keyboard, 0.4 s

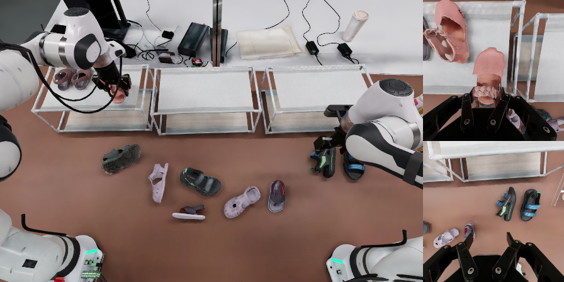R 430 771 347, 0 100 0, 100 0 0, 85. L -397 772 621, 0 100 -5, 100 0 2, 60. Camera 1012, 0 89 46, 100 0 0

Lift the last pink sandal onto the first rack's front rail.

R> x1 L> x39
